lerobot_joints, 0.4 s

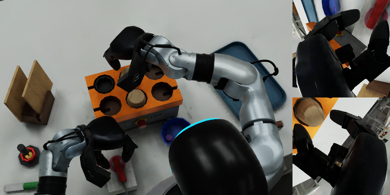R joints -81 -34 66 12 -11 28 33, 366 1 154, -4 -6 -100, 73 68 -7, 50, tips 10 55 134, 9 112 134, -36 41 63. L joints -24 51 -21 -4 4 -49 -53, 180 109 87, -31 0 -95, 3 100 -1, 32, tips 3 -68 130, 3 -104 131, -41 -45 60. Camera -69 135 950, 40 -17 -90, -39 -92 0
{"right_j1.pos": -81.4, "right_j2.pos": -34.2, "right_j3.pos": 65.9, "right_j4.pos": 11.6, "right_j5.pos": -10.5, "right_j6.pos": 28.4, "right_j7.pos": 32.7, "right_grip.pos": 52, "right_thumb_x.pos": 10.3, "right_thumb_y.pos": 55.4, "right_thumb_z.pos": 133.6, "right_index_x.pos": 9.3, "right_index_y.pos": 112.3, "right_index_z.pos": 133.7, "right_middle_x.pos": -35.8, "right_middle_y.pos": 40.8, "right_middle_z.pos": 62.6, "left_j1.pos": -24.0, "left_j2.pos": 50.6, "left_j3.pos": -20.8, "left_j4.pos": -4.2, "left_j5.pos": 3.5, "left_j6.pos": -49.3, "left_j7.pos": -53.5, "left_grip.pos": 33, "left_thumb_x.pos": 3.0, "left_thumb_y.pos": -68.0, "left_thumb_z.pos": 130.2, "left_index_x.pos": 3.2, "left_index_y.pos": -103.7, "left_index_z.pos": 130.8, "left_middle_x.pos": -40.5, "left_middle_y.pos": -44.5, "left_middle_z.pos": 59.8}

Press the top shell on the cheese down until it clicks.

{"right_j1.pos": -81.2, "right_j2.pos": -34.3, "right_j3.pos": 65.8, "right_j4.pos": 13.8, "right_j5.pos": -10.2, "right_j6.pos": 26.2, "right_j7.pos": 32.3, "right_grip.pos": 29, "right_thumb_x.pos": 11.5, "right_thumb_y.pos": 63.2, "right_thumb_z.pos": 132.6, "right_index_x.pos": 10.7, "right_index_y.pos": 106.1, "right_index_z.pos": 132.7, "right_middle_x.pos": -35.8, "right_middle_y.pos": 40.8, "right_middle_z.pos": 62.6, "left_j1.pos": -24.0, "left_j2.pos": 50.6, "left_j3.pos": -20.8, "left_j4.pos": -4.2, "left_j5.pos": 3.5, "left_j6.pos": -49.3, "left_j7.pos": -53.5, "left_grip.pos": 41, "left_thumb_x.pos": 3.2, "left_thumb_y.pos": -68.8, "left_thumb_z.pos": 130.0, "left_index_x.pos": 3.5, "left_index_y.pos": -102.8, "left_index_z.pos": 130.5, "left_middle_x.pos": -40.5, "left_middle_y.pos": -44.5, "left_middle_z.pos": 59.8}
